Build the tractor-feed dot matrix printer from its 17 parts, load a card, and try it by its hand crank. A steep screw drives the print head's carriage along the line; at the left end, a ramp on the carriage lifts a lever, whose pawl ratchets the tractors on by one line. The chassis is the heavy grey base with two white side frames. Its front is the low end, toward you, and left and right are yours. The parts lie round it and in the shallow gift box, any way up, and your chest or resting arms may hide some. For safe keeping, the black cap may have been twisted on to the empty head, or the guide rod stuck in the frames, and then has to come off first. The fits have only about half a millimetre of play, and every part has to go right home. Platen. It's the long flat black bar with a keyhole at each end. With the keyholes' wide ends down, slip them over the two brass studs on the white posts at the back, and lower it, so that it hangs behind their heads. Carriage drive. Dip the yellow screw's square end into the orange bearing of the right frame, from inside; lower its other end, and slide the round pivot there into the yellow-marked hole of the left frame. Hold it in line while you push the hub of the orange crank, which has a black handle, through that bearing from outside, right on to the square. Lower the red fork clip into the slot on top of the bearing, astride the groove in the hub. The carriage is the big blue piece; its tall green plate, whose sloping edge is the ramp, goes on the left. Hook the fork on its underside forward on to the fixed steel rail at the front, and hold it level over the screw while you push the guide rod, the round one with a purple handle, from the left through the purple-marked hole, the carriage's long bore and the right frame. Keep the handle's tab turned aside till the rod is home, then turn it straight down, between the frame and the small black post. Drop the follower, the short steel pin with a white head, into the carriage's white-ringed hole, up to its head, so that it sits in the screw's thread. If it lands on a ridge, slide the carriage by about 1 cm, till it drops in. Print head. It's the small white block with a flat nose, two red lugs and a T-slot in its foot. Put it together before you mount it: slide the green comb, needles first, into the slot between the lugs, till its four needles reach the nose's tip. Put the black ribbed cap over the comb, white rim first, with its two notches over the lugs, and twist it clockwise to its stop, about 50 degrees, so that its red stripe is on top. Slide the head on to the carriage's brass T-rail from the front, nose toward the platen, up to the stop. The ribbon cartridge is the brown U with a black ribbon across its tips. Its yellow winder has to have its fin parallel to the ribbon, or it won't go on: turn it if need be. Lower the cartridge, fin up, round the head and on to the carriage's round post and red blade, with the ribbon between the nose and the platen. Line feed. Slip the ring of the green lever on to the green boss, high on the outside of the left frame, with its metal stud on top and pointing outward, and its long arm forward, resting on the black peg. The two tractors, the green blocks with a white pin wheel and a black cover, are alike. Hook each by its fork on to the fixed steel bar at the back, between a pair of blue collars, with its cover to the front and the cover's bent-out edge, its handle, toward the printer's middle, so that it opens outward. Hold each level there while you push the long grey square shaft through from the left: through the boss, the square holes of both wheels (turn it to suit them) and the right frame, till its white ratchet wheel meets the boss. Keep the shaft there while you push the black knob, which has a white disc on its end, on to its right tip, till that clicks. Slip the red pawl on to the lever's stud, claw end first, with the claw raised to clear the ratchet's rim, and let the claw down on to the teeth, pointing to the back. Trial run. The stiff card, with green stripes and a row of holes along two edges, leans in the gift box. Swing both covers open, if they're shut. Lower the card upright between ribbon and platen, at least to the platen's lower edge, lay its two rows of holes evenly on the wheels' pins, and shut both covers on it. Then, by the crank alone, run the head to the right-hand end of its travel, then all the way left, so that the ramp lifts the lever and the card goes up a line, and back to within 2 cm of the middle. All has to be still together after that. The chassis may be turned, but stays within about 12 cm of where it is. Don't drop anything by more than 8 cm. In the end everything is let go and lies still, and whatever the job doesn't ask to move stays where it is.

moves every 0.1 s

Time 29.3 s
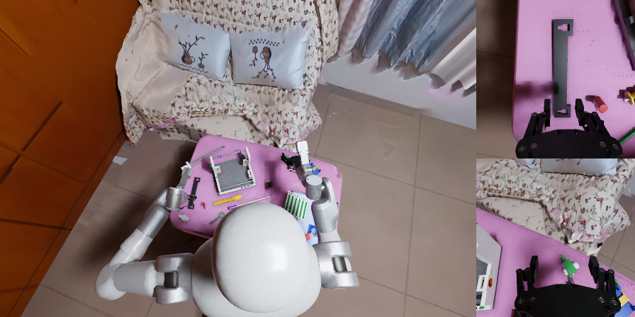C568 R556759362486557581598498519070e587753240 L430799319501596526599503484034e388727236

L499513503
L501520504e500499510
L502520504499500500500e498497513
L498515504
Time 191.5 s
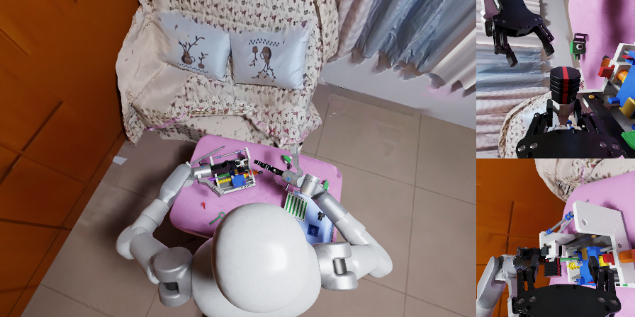C568 R518764351426540554552585506069e615735252 L494772353592527529478595480028e400730267

R521497513508501482500 L511507506497504518490
R522496512508501483500 L510506504497504518490
R521496510509501483500e506493503 L509505503497504517490
R522498508509501482500e505493502 L508505502496504517490
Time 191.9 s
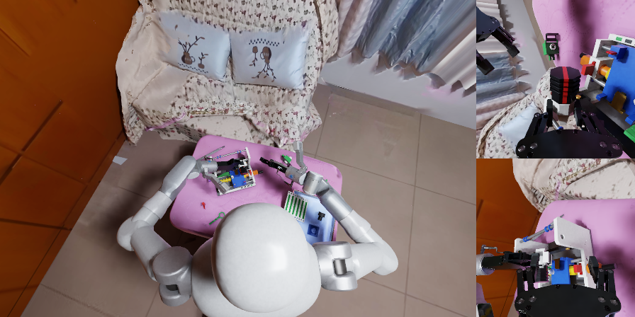C568 R528763355439552561572568514069e618731254 L497777354583552522453585476028e402726274

R522496508508501483500 L507505502496503517490
R524496508508501483500 L506503501496503517490
R524496508508501482500 L505503499496503518490
R524497506508501482500 L504501498496503518490
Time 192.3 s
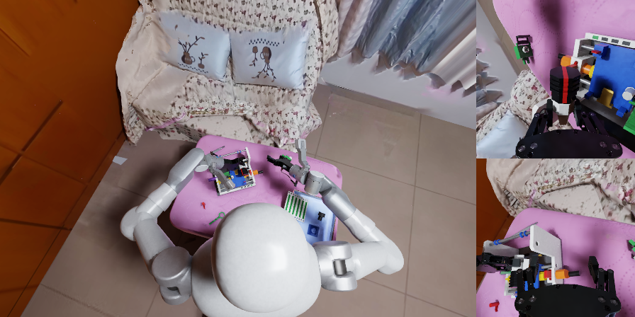C568 R538762359455558568587545519069e621727255 L498780353566573515432568472028e406722282

R523496506508501483500 L503500497496503517490
R524497505508502483500 L501500496496503517490
R525496505508502482500 L500499495496503518490
R524496505508501482500 L499499494497503518490
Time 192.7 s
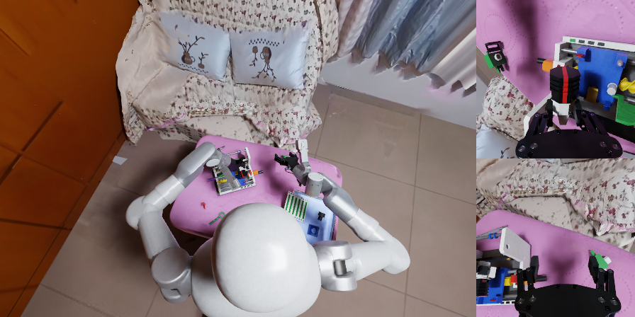C568 R548760361473560576596518520069e623723255 L497781351545589507416545471028e412717290

R524495505508501483500 L498499494497503518490
R520497503506501486500 L496501492496502518490e516475522
R516498502505501489500 L496501491497502518490e517472522
R508499501503500495500 L491504494498502520490
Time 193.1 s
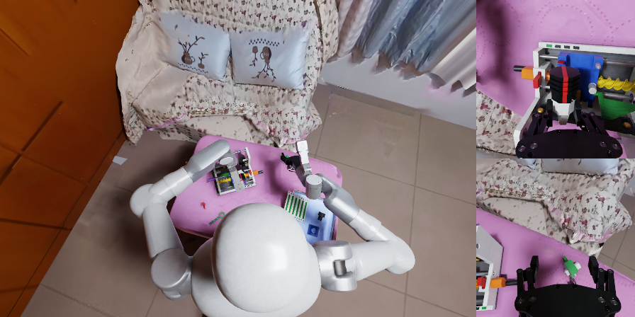C568 R556759362485557581598499519069e625721255 L495782347524597502407524472028e417711297

R502500500 L493507492498502519490
Re498504498 L496511493498502513490e519484513
Re498504499 L497511497499501508490
L495509501500500507490
